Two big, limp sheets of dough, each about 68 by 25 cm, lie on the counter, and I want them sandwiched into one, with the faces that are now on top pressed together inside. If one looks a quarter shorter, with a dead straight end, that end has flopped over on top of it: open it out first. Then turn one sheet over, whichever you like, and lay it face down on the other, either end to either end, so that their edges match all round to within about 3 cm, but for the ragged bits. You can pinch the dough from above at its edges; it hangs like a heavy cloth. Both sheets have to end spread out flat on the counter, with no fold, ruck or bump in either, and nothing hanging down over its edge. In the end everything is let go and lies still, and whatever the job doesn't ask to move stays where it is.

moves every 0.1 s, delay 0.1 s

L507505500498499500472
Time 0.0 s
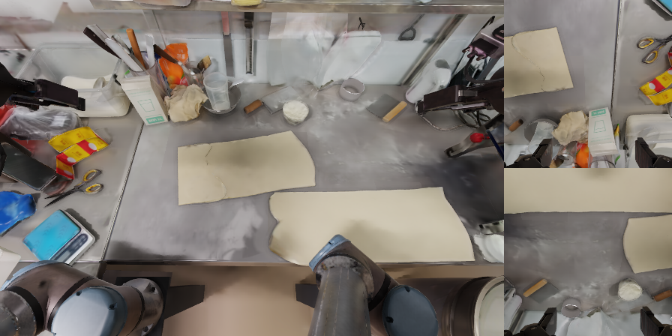C563 R597586327499587550400501497088 L409586327503587549400502503087

L515510500497499500472
L531523499493497500472
L545535499489496500490
L559548499486495500482
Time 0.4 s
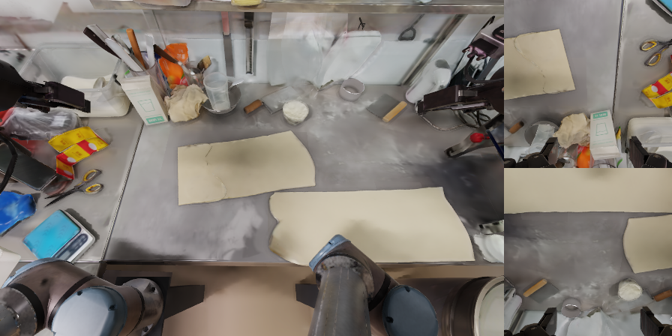C563 R597586327499587550400501497088 L415591327502589545400502501062

L568559499484494500500
L573567498483493500500
L575572498482493500500
L574576497482493500500
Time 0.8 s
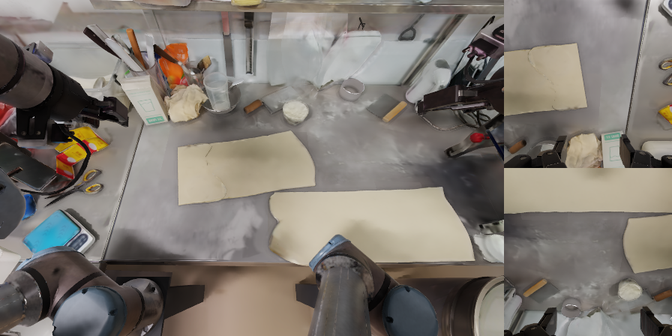C563 R597586327499587550400501497088 L432606328501595532400502495059

L573579497483493499500
L572581497483493499500
L570583497484493499500
L568585497484494500500
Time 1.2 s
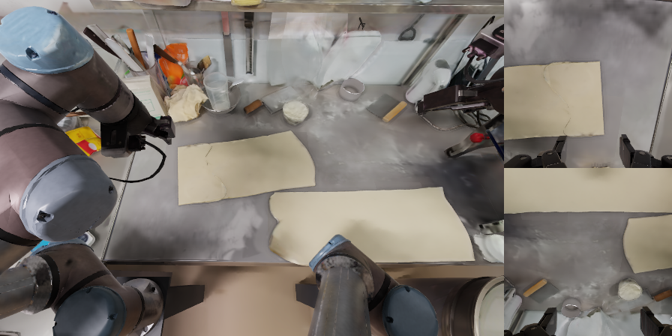C563 R597586327499587550400501497088 L447623327500598520401502490059

L566587497484494500500
L561583497486495500500
L556579497487495500500
L545565497489496500500
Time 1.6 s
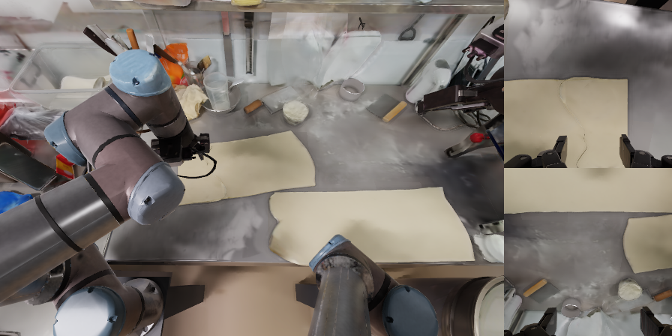C563 R597586327499587550400501497088 L463643327500600508401501485059

L535553498491496500500
L523535498494498500500
L514522499497498500500
L508512499
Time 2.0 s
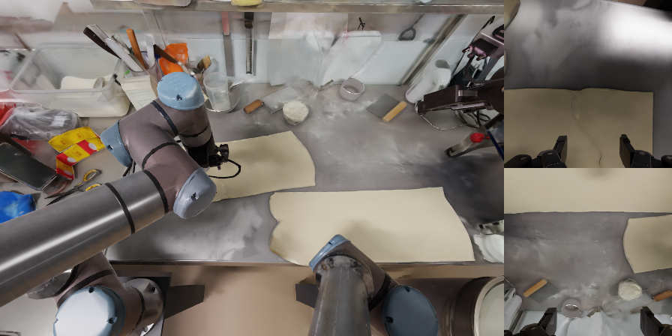C563 R597586327499587550400501497088 L471654327500600501402500482059

L504506499
L502503499
L501502499
hold
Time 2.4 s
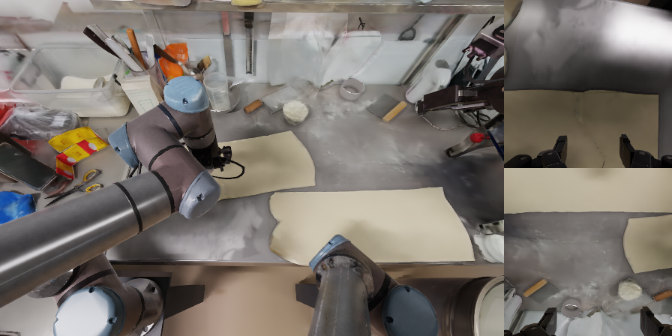C563 R597586327499587550400501497088 L472656326500600501402500482059

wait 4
L504508498
L509516495
L515537492
L520554489
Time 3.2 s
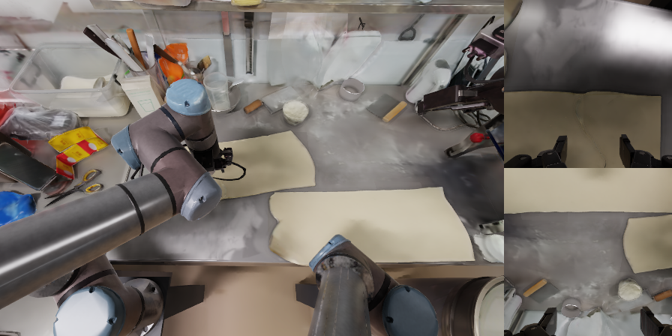C563 R597586327499587550400501497088 L473659326500600500402500482059

L518565489
L515570491
L510564493
L506556495
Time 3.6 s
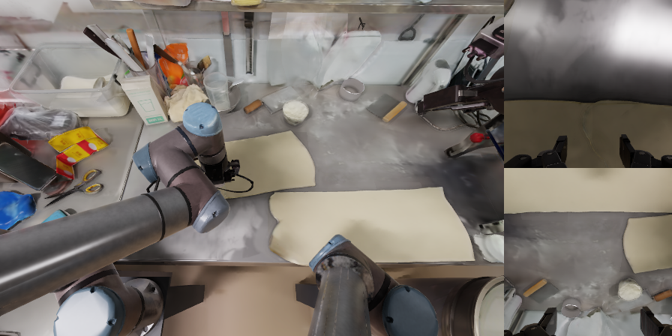C563 R597586327499587550400501497088 L478676323500600500402500482059

L503545497
L501536498
L500524499
L500515500
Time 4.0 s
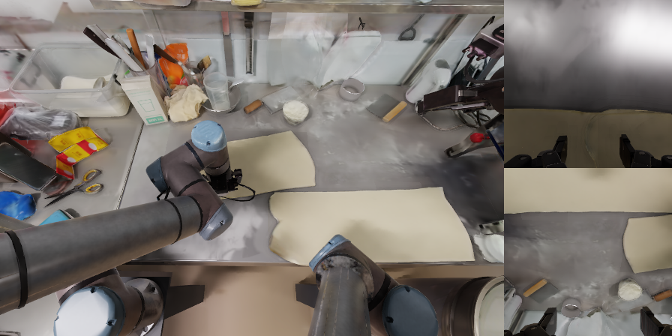C563 R597586327499587550400501497088 L478685323500600500402500482059

L500508500
L500504500
hold
hold
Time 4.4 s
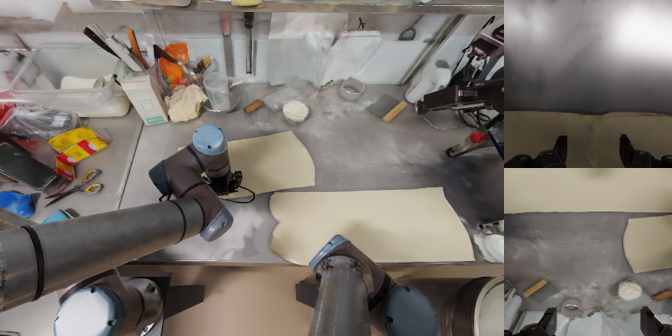C563 R597586327499587550400501497088 L478687323500600500402500482059

hold
L500500500500501500460
L500499500500501500460
L500499500500501500460
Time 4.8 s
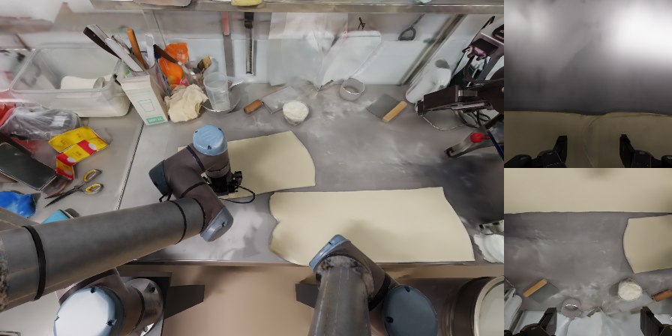C563 R597586327499587550400501497088 L478687323500600500402500482059

hold
L500499500500500500460
L500499500500500500464
L501499501500500500478
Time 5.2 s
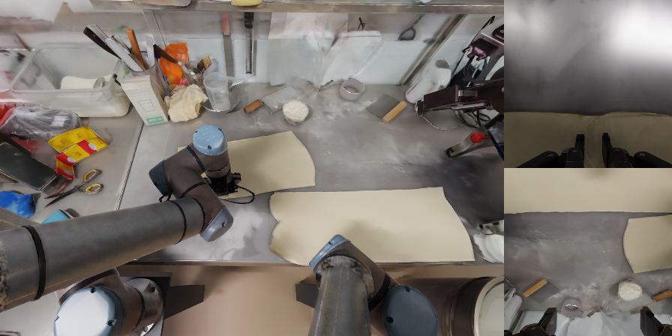C563 R597586327499587550400501497088 L478687322499600500402499482019

L500499501500500500481
L500500501500500500486
L500500501500500500488
L500500501500500499488
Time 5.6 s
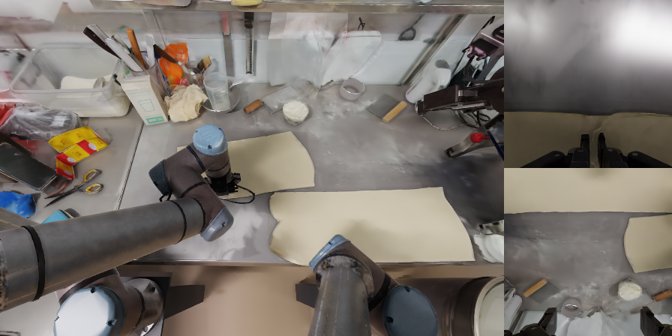C563 R597586327499587550400501497088 L478687323500600500402500483011

L500500500500499499488
hold
hold
hold
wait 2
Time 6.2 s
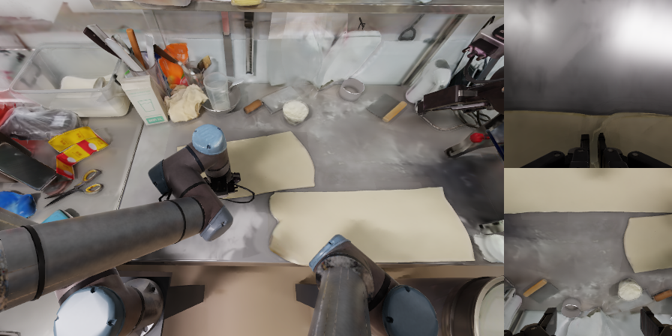C563 R597586327499587550400501497088 L478687323500600500402500482011

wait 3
L500493500
L499485500
L498473500
L496462500
L490447499
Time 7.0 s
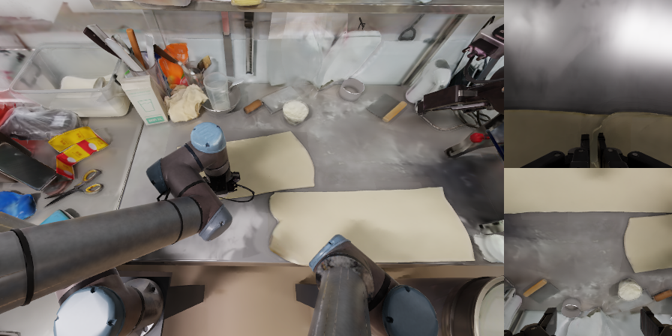C563 R597586327499587550400501497088 L478682322500600500402500482011

L485435498
L474426496
L465420495
L453421493
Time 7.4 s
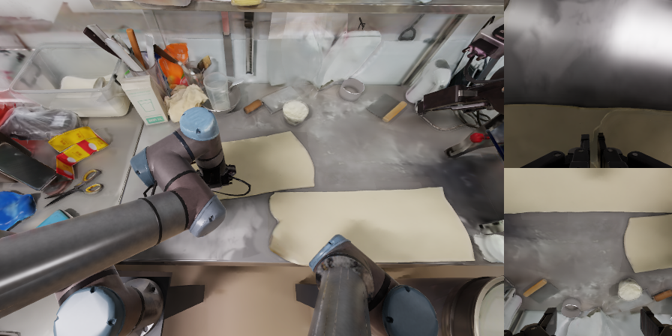C563 R597586327499587550400501497088 L473667322500600500402500482011

L443424491
L432433489
L424442487
L416456485
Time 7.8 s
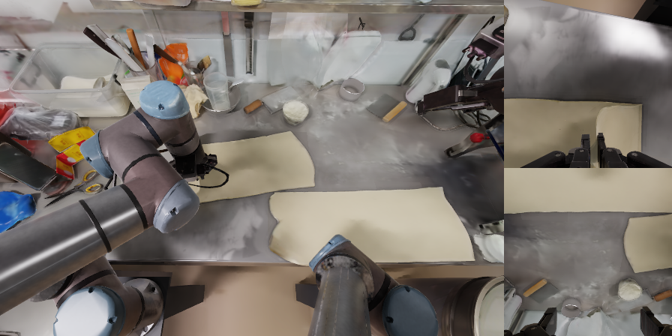C563 R597586327499587550400501497088 L459650319500600500402500482010

L411467484
L407483483
L405497482
L407513483
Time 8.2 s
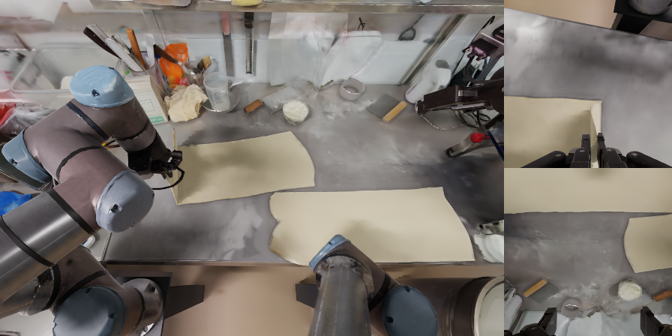C563 R597586327499587550400501497088 L435643315501600500402501482010

L409526483
L414540484
L420551485
L428563487
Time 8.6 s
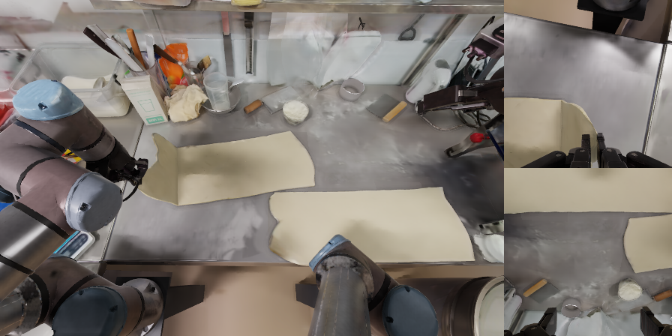C563 R597586327499587550400501497088 L414651311501600500402501482010

L436572488
L448577490
L458579492
L470573494
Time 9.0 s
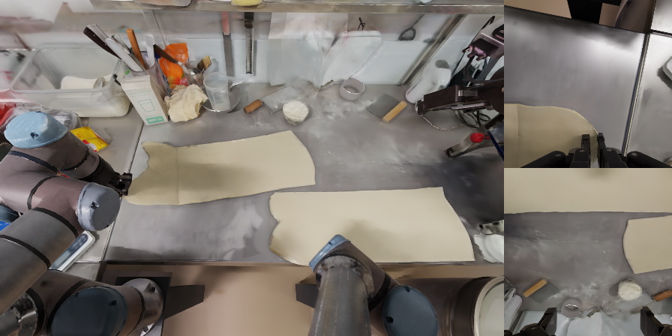C563 R597586327499587550400501497088 L401667309500600500402500482010

L479566495
L487554497
L492544498
L495530498
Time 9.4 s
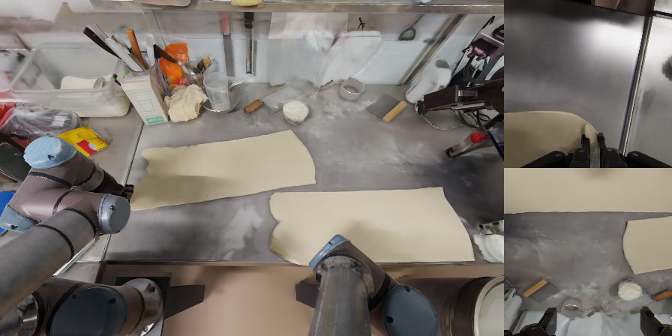C563 R597586327499587550400501497088 L397683308501600500402501482010

L497519499
L498511499
L498506500
L498503500
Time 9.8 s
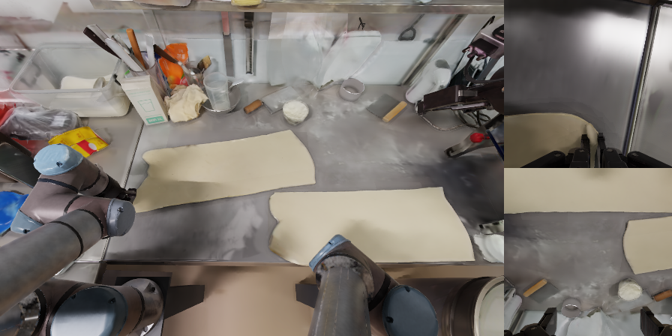C563 R597586327499587550400501497088 L396686308501600500402501482011

L498502500
hold
hold
hold
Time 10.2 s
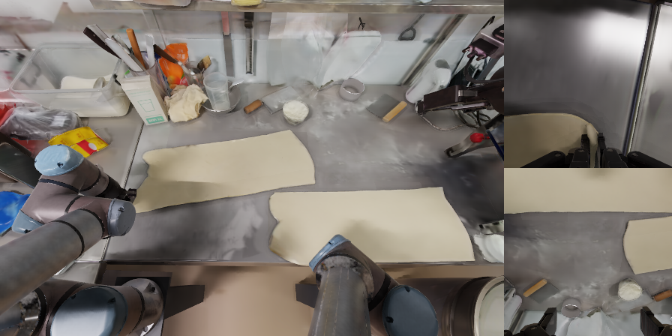C563 R597586327499587550400501497088 L396687308501600500402501482011

hold
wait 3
R506500495499505501473 L501499500500500500540
R513501491497509502473 L501499500500500500540
R528505480495520505473 L501499500500500500540
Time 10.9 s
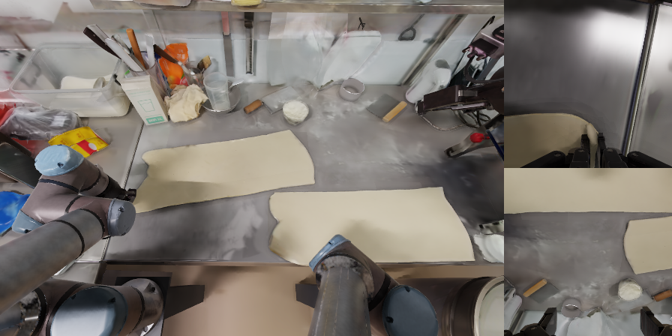C563 R599587326500587549400500500081 L396687308500600500402500482013

R542509470492529507490 L501499500500500500540
R556519460490538510486 L503490500500496500540
R567529452488544512500 L505481500500492500530
R572540447487547512500 L520466496500484500515
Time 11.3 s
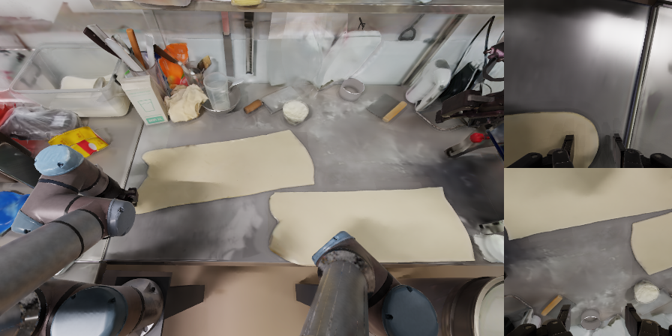C563 R609589320505590542403495524061 L396686308500600500402500480051

R573550445487548512500 L534454492500477500509
R572558445487546512500 L555450485500472500506
R571564447488544512500 L571449480500470500500
R568570448489541511500 L585454475500470500500
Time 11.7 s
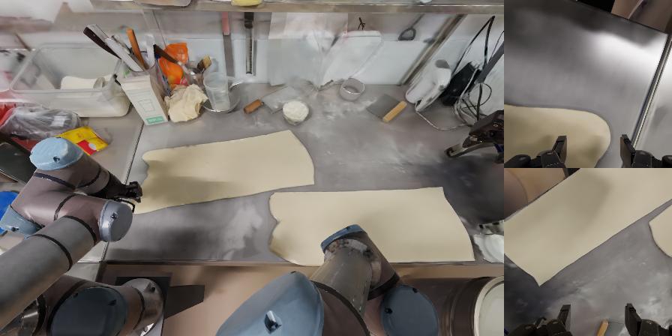C563 R627602307510595529421490560061 L406675306500600500408500462060

R566573450489539510500 L594460472500471500500
R564576451490537510500 L599467470500473500500
R562579453490535509500 L602472469500474500500
R560581454491534509500 L604477468500476500500
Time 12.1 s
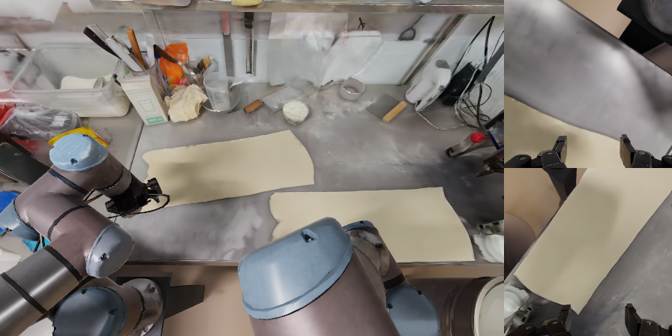C563 R643619295509598517445491583061 L428666299500600500419500441060

R558583455491533508500 L605480468500476500500
R556585456492531508500 L606483467500477500500
R555586457492530508500 L607486467500477500500
R551582461492527507500 L607489467500478500500
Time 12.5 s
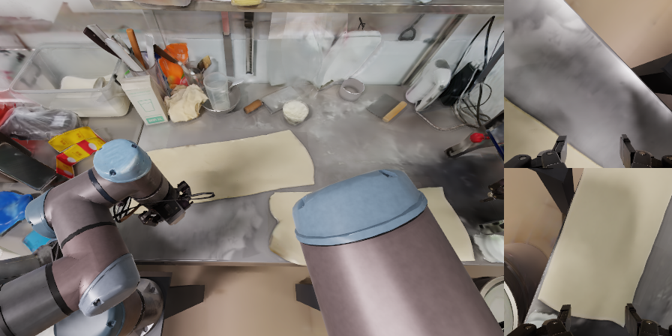C563 R657639285506600508469494595061 L454661292499600500433500426060

R547578463493525507500 L608491467500478500500
R538565470494520505500 L608493467500477500500
R530552476496516504500 L609495467500477500500
R519535484497511503500 L609497467500476500500
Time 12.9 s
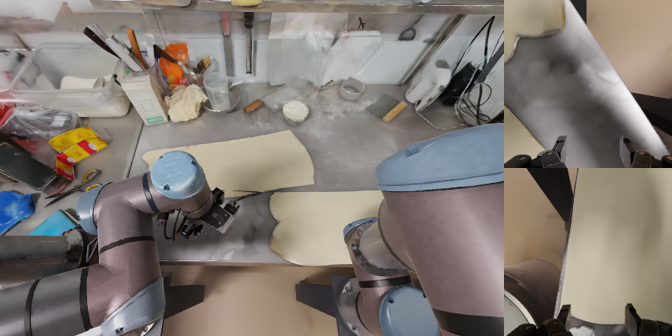C563 R668657277501600502489499599061 L480659285499600500448500415060

R511522490498507502500 L609499467500475499500
R506512495499504501500 L609502468500473499500
R503506497 L609505468500471499500
R502503498 L602509470500468500500
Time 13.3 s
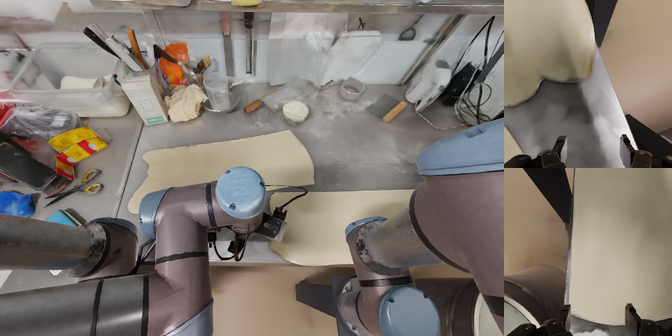C563 R671662275500600500494500600061 L509658277500600500471500404060

R501502499 L595512472500465500500
L572513479500468500500
L551513485500471500500
L530510491500480500500
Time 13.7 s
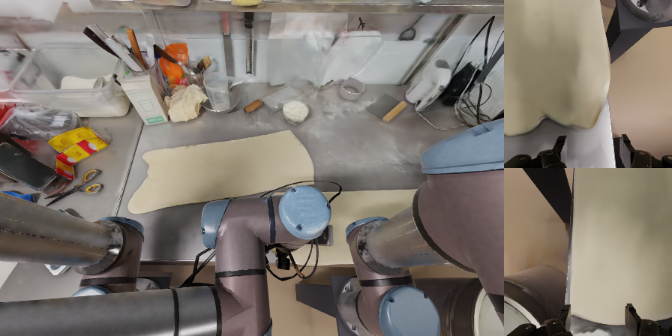C563 R671662274500600500495500600061 L527661271500600500497500400060

L517507495500487500500
L508504498500493500500
L504503499500497500500
L502502500
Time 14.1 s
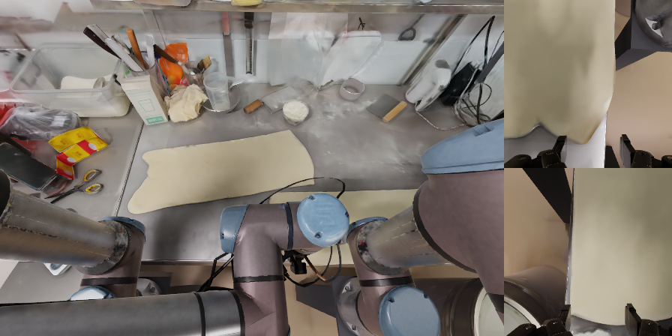C563 R671662274500600500495500600061 L530662270500600500505500400060

L502501500
hold
hold
hold
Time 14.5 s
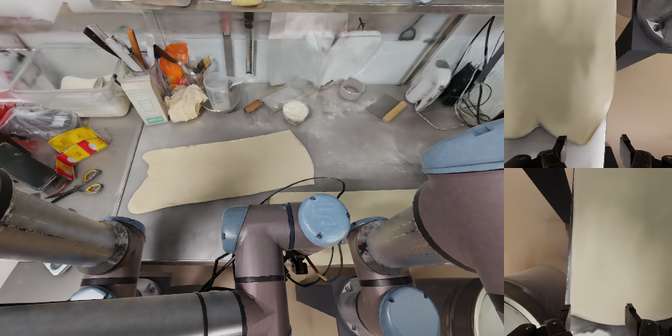C563 R671662274500600500495500600061 L531662270500600500506500400060

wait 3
R498505495 L506506497
R496511491 L512512494
R493528483 L523528488
R491542477 L532542483
R491553477 L531553483
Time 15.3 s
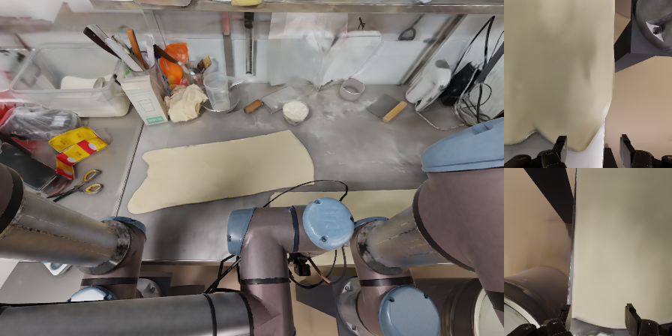C563 R670666272500600500495500600061 L534666268500600500505500400060

R492560480 L527559485
R494556486 L519556490
R496551491 L511551493
R497541495 L505542496
